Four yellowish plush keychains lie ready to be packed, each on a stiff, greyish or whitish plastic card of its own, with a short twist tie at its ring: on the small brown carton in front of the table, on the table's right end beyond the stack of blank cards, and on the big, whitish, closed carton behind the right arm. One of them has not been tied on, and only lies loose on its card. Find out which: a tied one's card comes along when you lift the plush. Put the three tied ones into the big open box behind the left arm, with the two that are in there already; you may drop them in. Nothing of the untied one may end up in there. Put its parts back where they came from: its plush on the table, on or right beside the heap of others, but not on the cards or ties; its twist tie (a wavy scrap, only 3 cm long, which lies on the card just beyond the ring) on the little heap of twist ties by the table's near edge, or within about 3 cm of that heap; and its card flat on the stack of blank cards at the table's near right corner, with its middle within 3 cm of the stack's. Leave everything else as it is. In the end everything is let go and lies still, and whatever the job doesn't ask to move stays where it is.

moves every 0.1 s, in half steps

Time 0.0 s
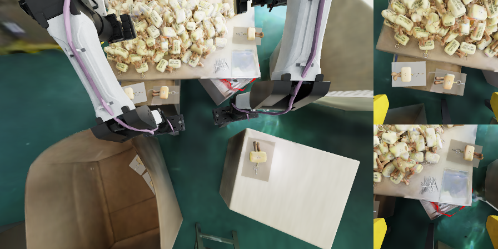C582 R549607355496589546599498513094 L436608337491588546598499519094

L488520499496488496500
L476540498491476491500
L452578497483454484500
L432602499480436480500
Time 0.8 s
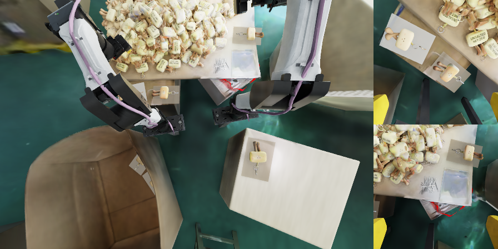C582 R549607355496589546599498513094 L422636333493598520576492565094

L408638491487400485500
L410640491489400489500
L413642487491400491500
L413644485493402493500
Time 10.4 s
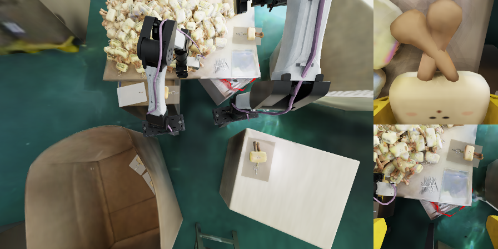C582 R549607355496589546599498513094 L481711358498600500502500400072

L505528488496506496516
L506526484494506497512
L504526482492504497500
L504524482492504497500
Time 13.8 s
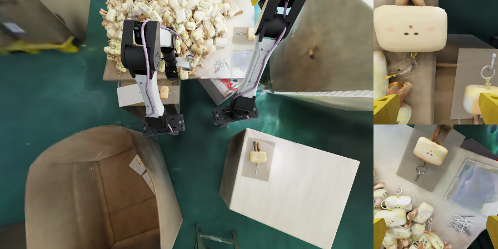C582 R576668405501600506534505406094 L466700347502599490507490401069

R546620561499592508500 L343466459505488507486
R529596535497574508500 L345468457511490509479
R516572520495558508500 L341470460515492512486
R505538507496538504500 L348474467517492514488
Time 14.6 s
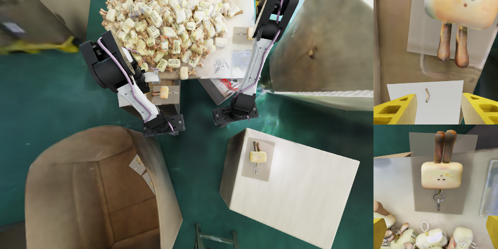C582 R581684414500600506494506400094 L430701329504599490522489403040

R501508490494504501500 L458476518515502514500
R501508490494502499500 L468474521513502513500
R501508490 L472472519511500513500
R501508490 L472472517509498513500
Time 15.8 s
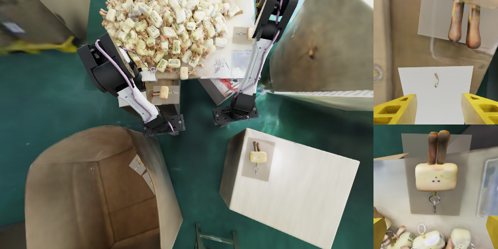C582 R581685412500600503492503400094 L425698331498600496521496402040

R500496502 L500498504
R500496502
R500496502
R500496502
hold
R500496502 L500520500
R500496502 L500540500
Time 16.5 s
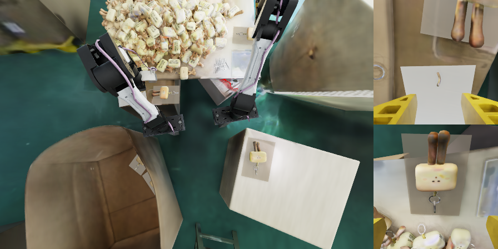C582 R581685412500600503492503400094 L425698331498600496521497402040

R500496502 L500558498
L505574490
L507578487
L505578488
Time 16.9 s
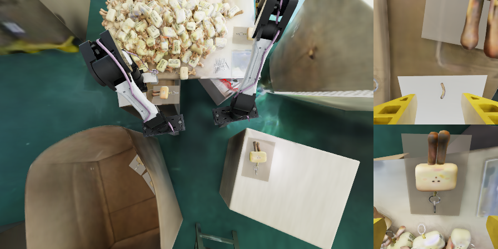C582 R581685412500600503492503400094 L424705332497600497521498402040

L505574490
L505572488
L505560488
L505552486
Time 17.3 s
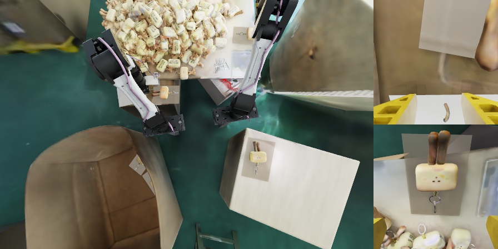C582 R581685413500600503492503400094 L424715333497600497521498402040

L505536486
L508526485
L496520480
L482518474494500495500
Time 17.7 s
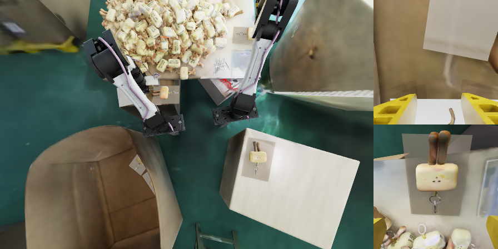C582 R581685413500600504492504400094 L422717333496600499521500402040

L473518469494500495500
L470516473494500495500
L472516475494504495500
L474516477492504495500
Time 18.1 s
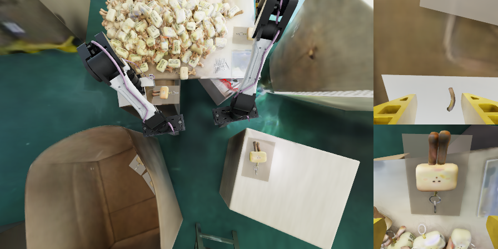C582 R581685413500600504492504400094 L416716332495600500523501403040

L476518474493504493500
L481518472491504493500
L495520473491504493500
L508520477491504493500
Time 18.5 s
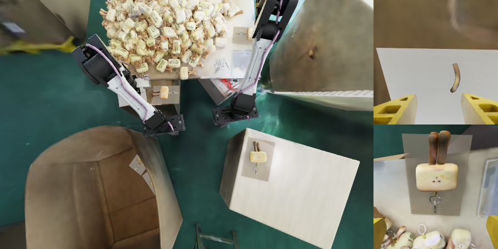C582 R581685413500600504492504400094 L410716331495600500523501403040

L516502479491504493500
L516484479491502493500
L508450479492498495500
L498416484494496499500
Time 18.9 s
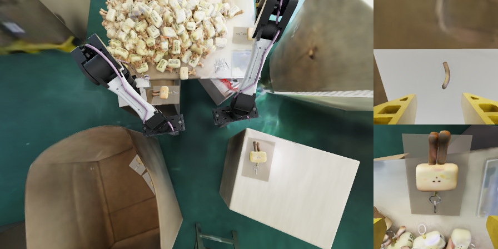C582 R581685413500600504492504400094 L411712330496600498523499403040

L485402485496492502492
L482408478492488501492
L491436471488488499493
L501458468486490497500
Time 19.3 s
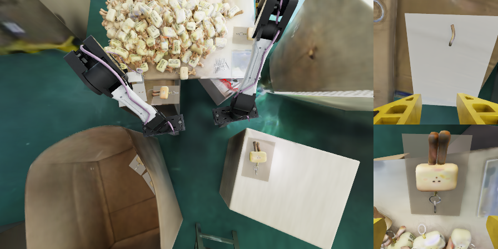C582 R581685413500600504492504400094 L406697330492600500526502403031

L509480471488492495500
L508492477490494495500
L506498484494494495500
L503500490496496498500
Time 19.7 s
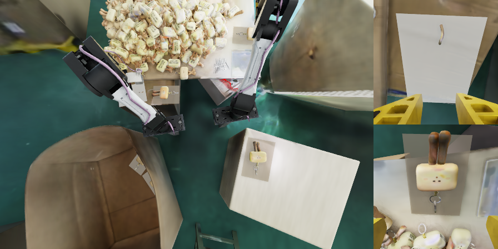C582 R581685413500600504492504400094 L407695328494600496527498404030

L503500494
L503500494
L501500494
L500500496
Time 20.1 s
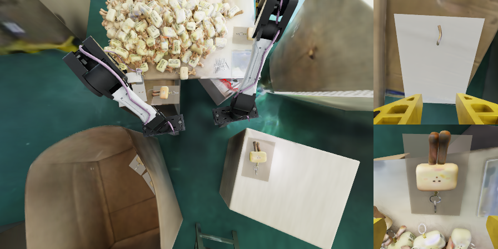C582 R581685413500600504492504400094 L407695327494600496528497404030

hold
hold
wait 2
L510518503500504500500
L522534506500506498500
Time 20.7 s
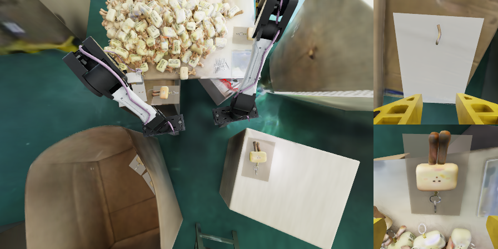C582 R581685413500600504492504400094 L407695327494600496529498404030

L535562507500512496500
L552586505501514492500
L552604501499514492500
L542602504501512492500
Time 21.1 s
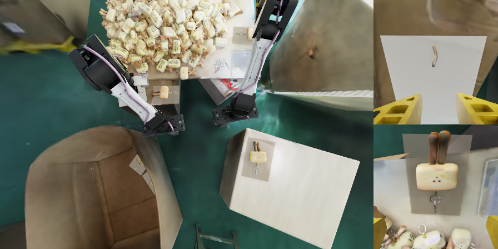C582 R581685413500600504492504400094 L411704327495600494524496403030

L523586510505508494500
L513572511506506497500
L511556507506506499500
L514548503504506496500
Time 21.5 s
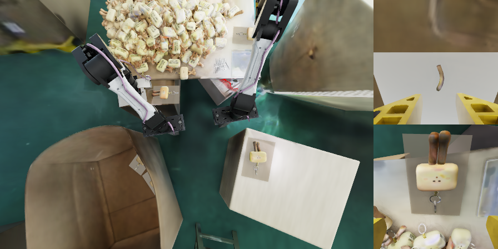C582 R581685413500600504492504400094 L412715329495600496523497403030

L516536498502506496500
L518528496501506494500
L521522494499506494500
L523522492499506492500
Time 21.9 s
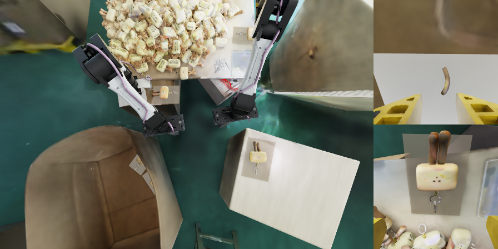C582 R581685413500600504492504400094 L411716329494600498523499403030

L523522490497506492500
L523522490497506492500
L521518490497504494500
L515510495
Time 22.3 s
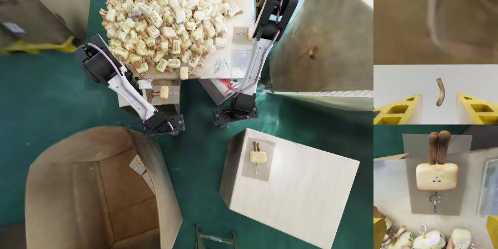C582 R581685413500600504492504400094 L413718328496600497522498403030

L510504497
L510504497
L510504497
L508504497
L508504497
L510504497
L510504497
L508504497
L508504497
L508504497
L508504497500502496470
L508504497500502496470
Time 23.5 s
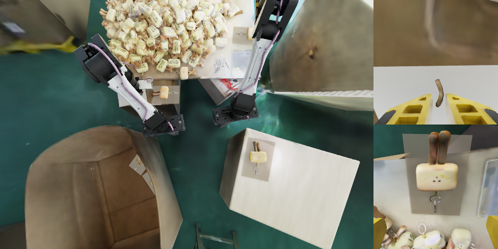C582 R581685413500600504492504400094 L413718328496600496521497402012

L508504497500500496489
L506504499
L506504499
L504504498
L506490499
L506476499
L506456499
L504434498
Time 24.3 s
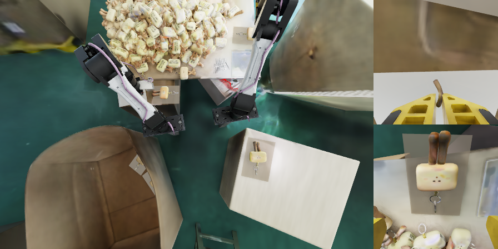C582 R581685413500600504492504400094 L415717327499600496521496402005

L494428503
L487434507
L490456503
L490470501
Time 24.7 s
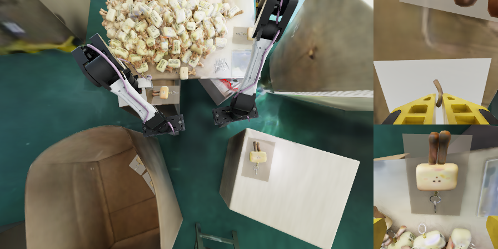C582 R581685413500600504492504400094 L416711327499600496520496402005

L487474505
L485474511501498506496
L483478512503498506496
L485486509503498506496
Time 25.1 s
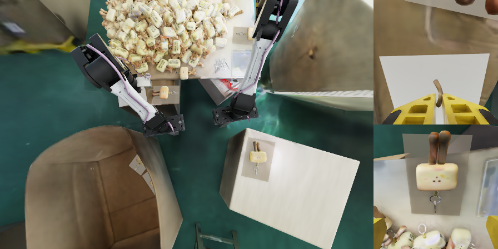C582 R581685413500600504492504400094 L415708328499600497520497402005

L490494501
L494500497
L496500496
hold
